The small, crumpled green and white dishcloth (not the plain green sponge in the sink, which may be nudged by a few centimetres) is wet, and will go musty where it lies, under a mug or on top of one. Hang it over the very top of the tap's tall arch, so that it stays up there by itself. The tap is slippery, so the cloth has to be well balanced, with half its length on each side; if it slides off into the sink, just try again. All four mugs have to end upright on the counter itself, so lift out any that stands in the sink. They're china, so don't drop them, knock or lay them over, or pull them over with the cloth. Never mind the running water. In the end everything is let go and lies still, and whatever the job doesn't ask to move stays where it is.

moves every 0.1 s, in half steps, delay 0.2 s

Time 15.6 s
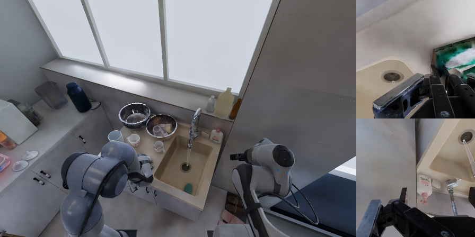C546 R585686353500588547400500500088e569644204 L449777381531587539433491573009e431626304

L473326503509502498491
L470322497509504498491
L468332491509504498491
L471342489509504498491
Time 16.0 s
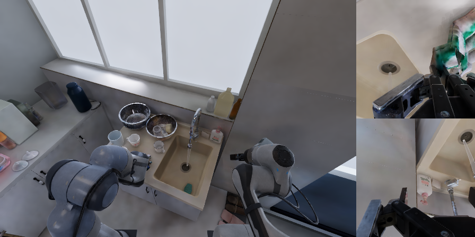C546 R585686353500588547400500500088e569644204 L447762386530588537433492574009e426621293

L475364485509504498491
L478382485507504499491
L485416481507504499491
L490442483506504500491
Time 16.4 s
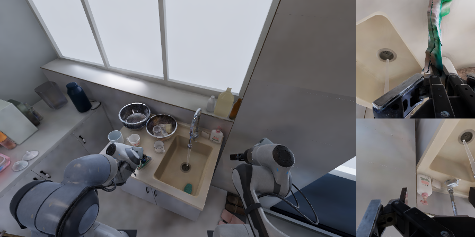C546 R585686353500588547400500500088e569644204 L444743388531587538433492573009e419616276

L492462483506504503491
L495472486504504504491
L496472487506502503491
L495470488506502503491
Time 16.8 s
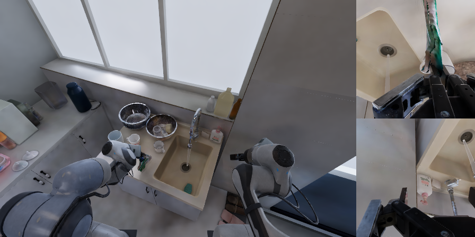C546 R585686353500588547400500500088e569644204 L443738387532587538433493573009e417616270

L493470490506502503491
L495472491
L497476494
L500484497
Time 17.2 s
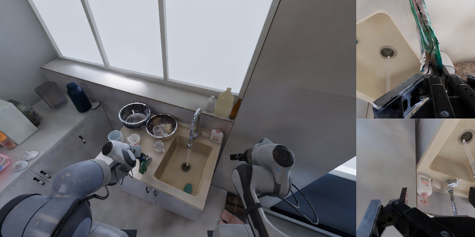C546 R585686353500588547400500500088e569644204 L443737386531587538433491574009e417616268

L503494500
hold
L501506504
L501506504
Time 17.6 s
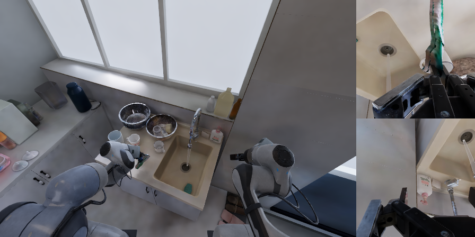C546 R585686353500588547400500500088e569644204 L442733385531586540434489574009e416616264

L500506506
L501506507
L500506506
L501506507
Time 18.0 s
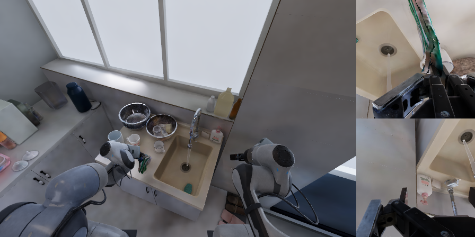C546 R585686353500588547400500500088e569644204 L442733385531586540434490574009e416616263

L501506507
L501504507
L501500507
L502498509
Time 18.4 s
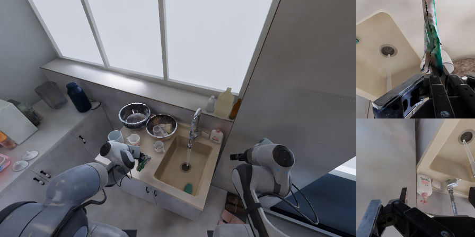C546 R585686353500588547400500500088e569644204 L442734384531587539434490574009e416616264

L501496507
L501496507
hold
hold
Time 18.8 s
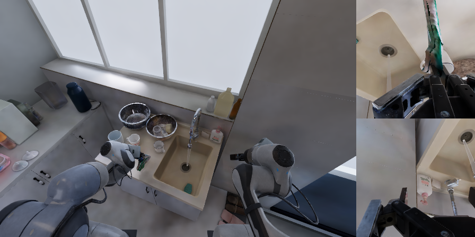C546 R585686353500588547400500500088e569644204 L443734385531587539434490574009e417616265

hold
L512490508500498500491
L526476517499496499491
L556450538499490499491
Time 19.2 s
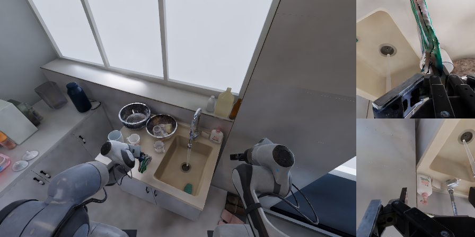C546 R585686353500588547400500500088e569644204 L443734386531587539434490574009e417616265

L579428558497486497491
L600408571496482496491
L611400580495482494491
L613396586495480494491
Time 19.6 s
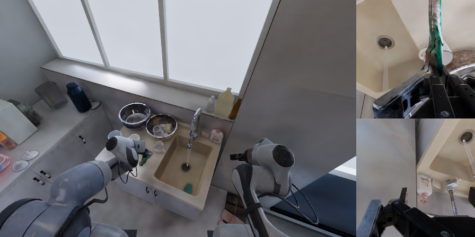C546 R585686353500588547400500500088e569644204 L451726391529587541430490571009e419616265

L612396590493480495491
L612398593492480494491
L613398595492480494491
L616398598492480494491
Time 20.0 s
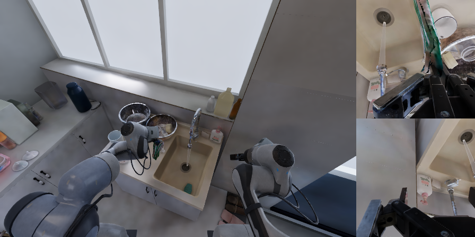C546 R585686353500588547400500500088e569644204 L469710402526586543423492563009e423616269

L619396598492480494491
L621396598492480494491
L623394599492482494491
L624392601490482492491
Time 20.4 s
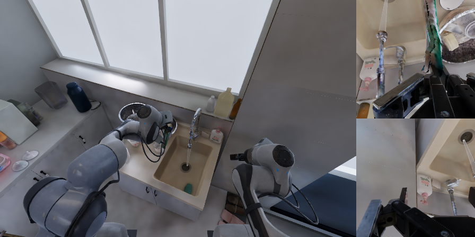C546 R585686353500588547400500500088e569644204 L486694414523587544416495554009e426617279

L627392601490482492491
L633398601492482491491
L637406600493482493491
L638432596500488492491
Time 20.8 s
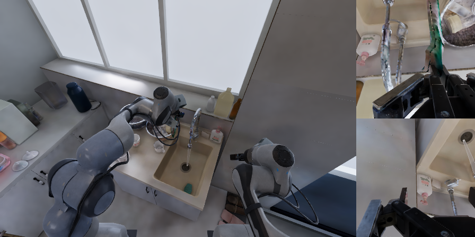C546 R585686353500588547400500500088e569644204 L502678427519588544410497544009e428622296

L639454593508494490491
L631480564516502499491
L623494537521506511491
L607502502524512524491
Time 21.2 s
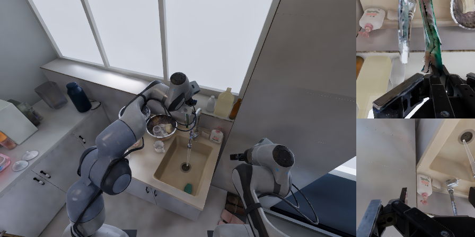C546 R585686353500588547400500500088e569644204 L520668440519586548407499538009e437633313

L595500476527514532491
L577502465528518537491
L558506463529520538491
L547518465527522535491
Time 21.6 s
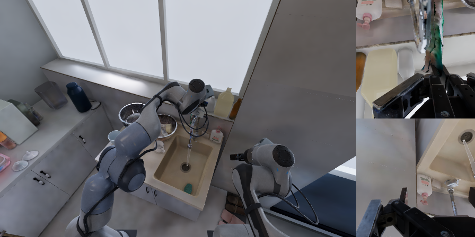C546 R585686353500588547400500500088e569644204 L535670443513581558410485542009e447641318

L541534468525524534491
L538552468517524528491
L534564466509524522491
L524566467501520518491
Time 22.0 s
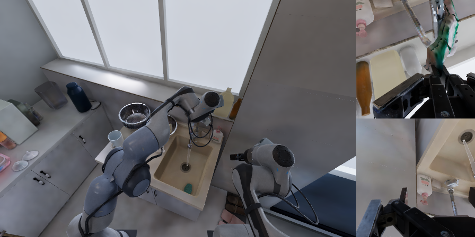C546 R585686353500588547400500500088e569644204 L544673439505574567419464546009e452642315

L515562472495518518491
L507560480491516519491
L506558486489514521491
L505554487488510519491
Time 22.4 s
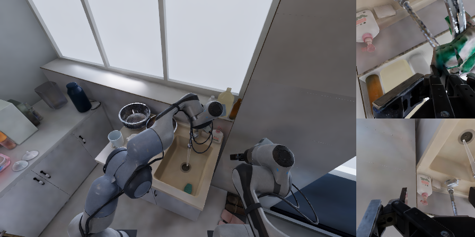C546 R585686353500588547400500500088e569644204 L547684436504574567426457552009e454642314

L505548487486508518491
L508528488488506511491
L509512489493506507491
L512500489493506504491
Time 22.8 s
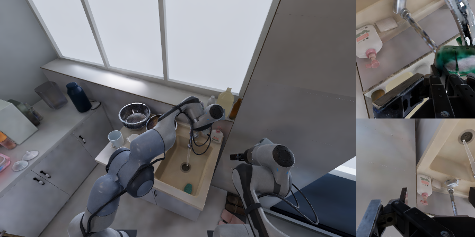C546 R585686353500588547400500500088e569644204 L546692436500577564431453556009e455644316

L509496489494506503491e501506504
L510496488494506503491
L510496488494504503491
L508498490494504503491
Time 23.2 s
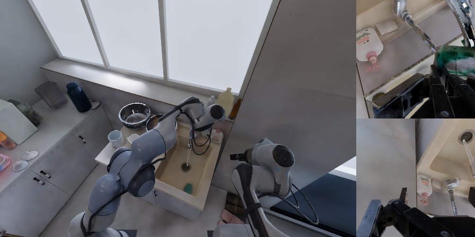C546 R585686353500588547400500500088e569644204 L547693436500577564432453556009e456645316

L506500495
L504502496
L503504497
L501504499
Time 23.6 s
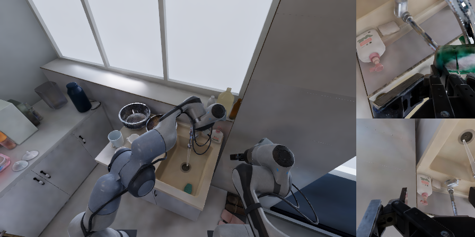C546 R585686353500588547400500500088e569644204 L547692435499578563434453558009e456646317

hold
hold
hold
hold
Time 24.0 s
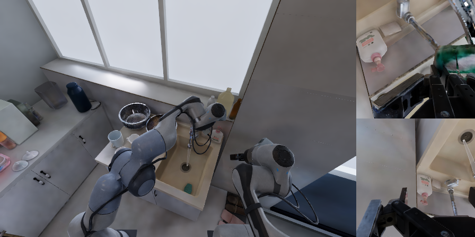C546 R585686353500588547400500500088e569644204 L548693435500579562434454559009e456646317

hold
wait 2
L499500499500500500519
L499500499500500500519
L499500499500500500519
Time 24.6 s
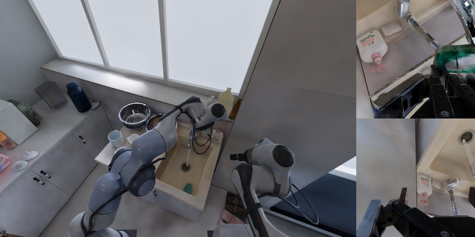C546 R585686353500588547400500500088e569644204 L548693435500579562434454559009e456646317

L499500499500500500510
hold
hold
hold
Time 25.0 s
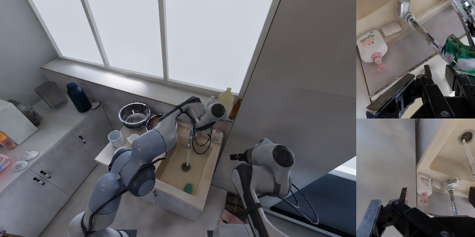C546 R585686353500588547400500500088e569644204 L548693435500579561434454559028e456646317

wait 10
L503488489
L508478479
L512466465
L513456455
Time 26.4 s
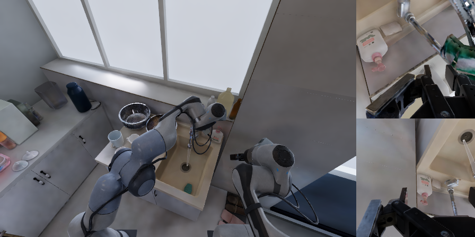C546 R585686353500588547400500500088e569644204 L548693435500579561434454559028e456646317

L513452437
L512452427
L509452408
L505452395
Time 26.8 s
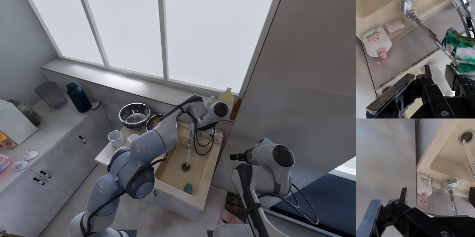C546 R585686353500588547400500500088e569644204 L551687429501579561434455560028e456643314

L501456397501496501540
L496460401501494501540
L492468420501494501540
L492476437500494500540
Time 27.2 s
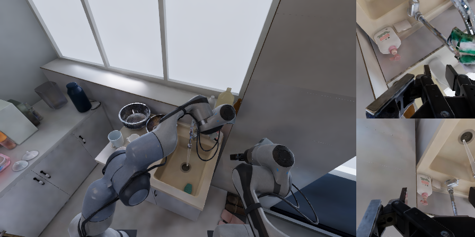C546 R585686353500588547400500500088e569644204 L554679416502579561435454561035e454637308

L490488463501496499534
L491498481501496499522
L492504491501494499509
L494504497
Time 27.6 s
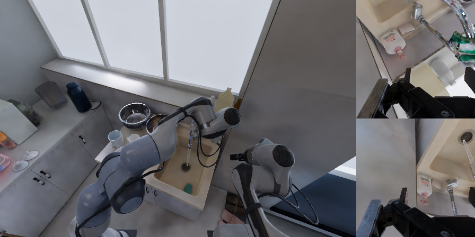C546 R585686353500588547400500500088e569644204 L554675407501579561435454561083e452633303

L496502498
L496500501
L496500501
L496498501
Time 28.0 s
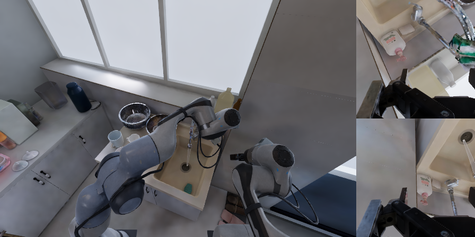C546 R585686353500588547400500500088e569644204 L554675406500579561434454560088e452632302

L496498501
L497496500
hold
hold
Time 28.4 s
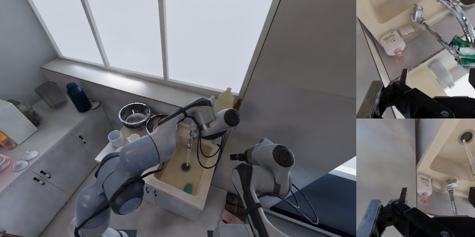C546 R585686353500588547400500500088e569644204 L553676406500579561433455559088e452632302

hold
hold
hold
hold
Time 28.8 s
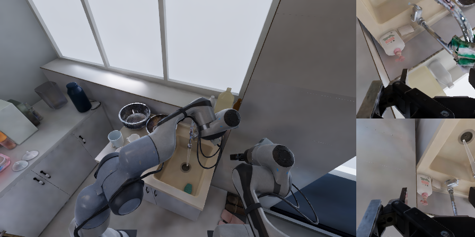C546 R585686353500588547400500500088e569644204 L553675406500579561433454559088e451632301

hold
L501500504
hold
hold
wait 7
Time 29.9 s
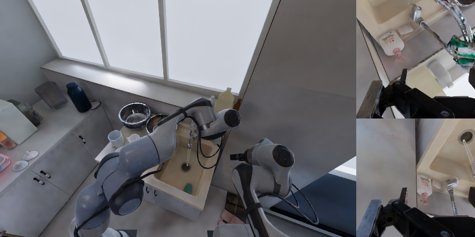C546 R585686353500588547400500500088e569644204 L553675406500579562433454558088e451632301

done
